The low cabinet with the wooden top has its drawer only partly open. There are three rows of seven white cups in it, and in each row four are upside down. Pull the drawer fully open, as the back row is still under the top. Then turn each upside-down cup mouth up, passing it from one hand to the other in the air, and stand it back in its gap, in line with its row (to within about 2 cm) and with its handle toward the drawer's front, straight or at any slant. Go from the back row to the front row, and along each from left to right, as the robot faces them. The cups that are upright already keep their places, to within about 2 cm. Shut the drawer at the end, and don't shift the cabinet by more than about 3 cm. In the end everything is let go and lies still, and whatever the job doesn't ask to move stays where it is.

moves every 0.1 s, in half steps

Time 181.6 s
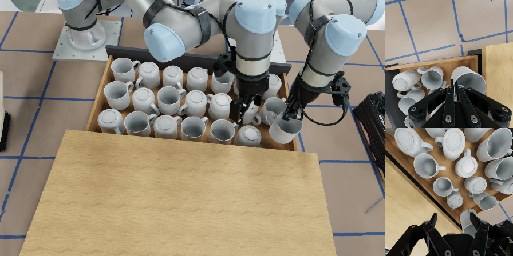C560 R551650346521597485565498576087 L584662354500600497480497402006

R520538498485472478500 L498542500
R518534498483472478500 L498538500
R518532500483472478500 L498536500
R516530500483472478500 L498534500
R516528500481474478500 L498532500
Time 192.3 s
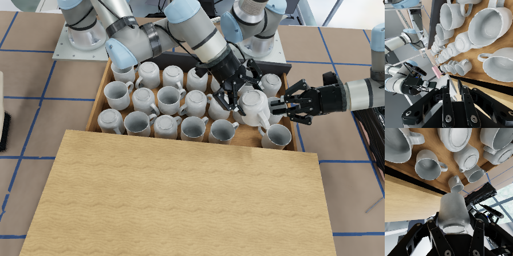C560 R552638347567563461566474570076 L567646352413549510539578451027

R484456504502516470490 L488480497531488523500
R486460504503516471490 L488480497529488521500
R488464503503514471490 L490482497529490521500
R488466503505514471490 L490480497529490521500
R490466503504514469490 L490480497531490521500
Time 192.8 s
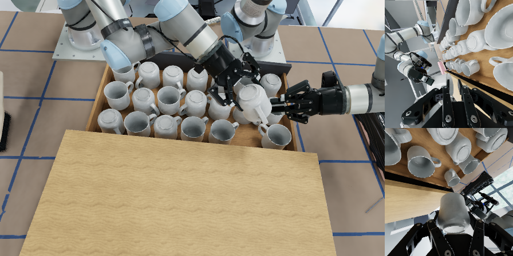C560 R550632347573552455567461563076 L565642352407536511531590468027

R490468503504514469490 L489480495531492523500
R490470503504514469490 L489480495533492522500
R492474503506514469490 L490482497533492522500
R492478503506512469490 L490482497533494522500
R492480503506512467490 L490484497533494522500
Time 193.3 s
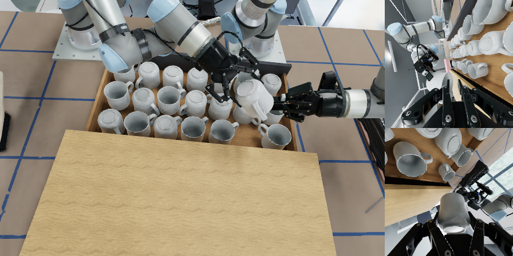C560 R549628348577541451564449557076 L563639351403523512521597485027

R492480503506512467490 L492484497533496522500
R494482503506510467490 L492486497533496520500
R494482501506510467490 L492486497533496520500
R494484501506510467490 L492488499533498520500
R494486501506508467490 L492488499533498522500
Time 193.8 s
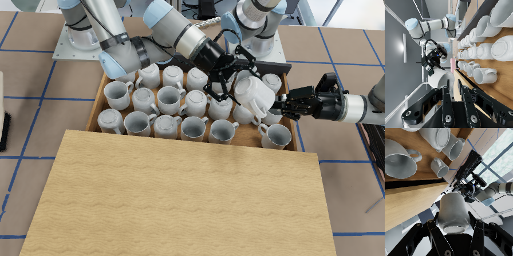C560 R548626348580529448557437552076 L562637351401510513510599502027

R496486502506508467490 L494490499533500522500
R496488502508508467490 L494490499533500522500
R496488502508508467490 L496490498533502522500
R496488502508506467490 L496490498533502522500
R496488500508506467490 L496490498533502520500
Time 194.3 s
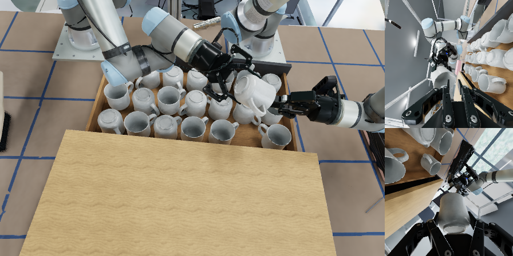C560 R548624348582519445549427547076 L561635351401497513499598517027

R496488500506506467490 L496490498533504520500
R496488500506504467490 L494492499526504517500
R496486500506504467490 L494492499522504514500
R496486500506504467490 L494492499515502508500
R496486500508504467490 L496492498509502505500
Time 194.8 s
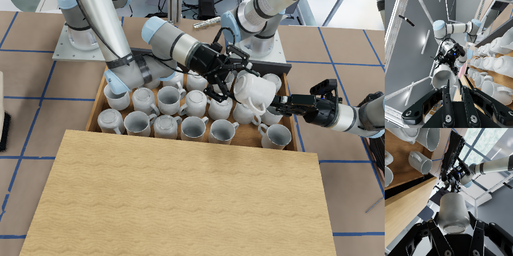C560 R547623348582507444536418543076 L561634351402486513491595531027

R496486500506502467490 L496494498
R496486500506502467490 L496494498
R496486500505500473490 L494494499
R496488500505500477490 L494494499
R498490500502500486490 L496494498
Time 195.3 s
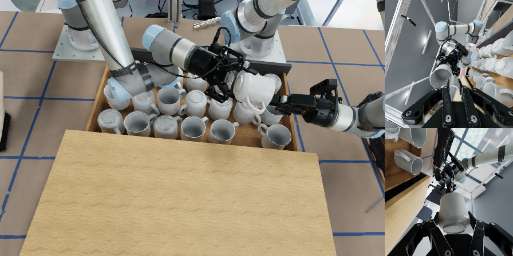C560 R546621348582495443522411540076 L560633351402485513490594533027

R498492500501500490490 L496496500
R498494500
R500496500
hold
hold
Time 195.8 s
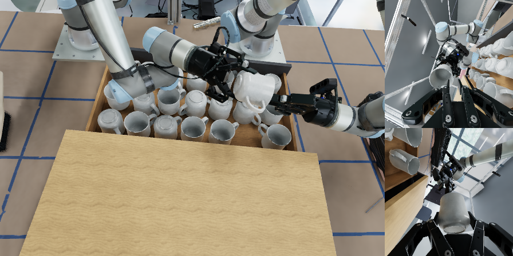C560 R546620348582492443519410540076 L560632351402485513490594533027

hold
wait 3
L490498499
L478494501
L468492502
L460490505
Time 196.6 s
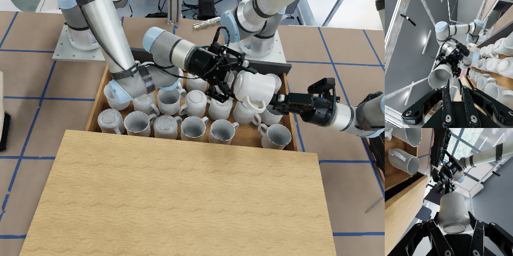C560 R546620348582492443519410540076 L557632351402485514490594533027

L456490505
L454490505
L456492505
L456492505
L464494504
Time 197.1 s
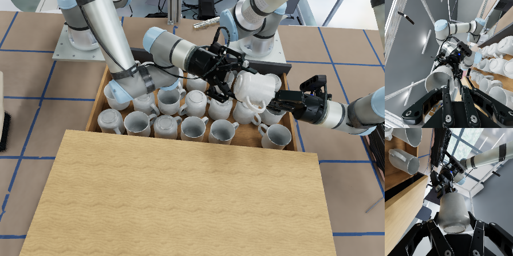C560 R546620348582492443519410540076 L551630352402485514490594533027

L470496503
L480496502
L488498501
L492498501500500498474
L496500500500500498474
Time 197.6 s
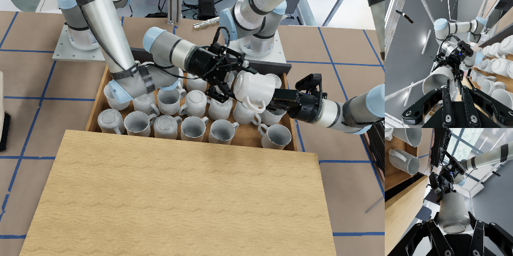C560 R546620348582492443519410540076 L548630352402485514490594533027

L498500500500500498474
hold
L500500500500500500487
L500500500500500500491
R498496500500500500514 L500500500500500500491
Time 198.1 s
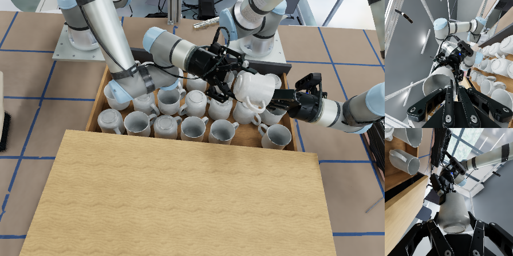C560 R546621348582493443519410539076 L547630352402486514491594533010

R498498500500500500512 L500500500500500500491
R489498505500500500512 L506502499
R481500512500500500512 L512504499
R472500519500500500510 L516506496
R467506524 L518510496498498500492
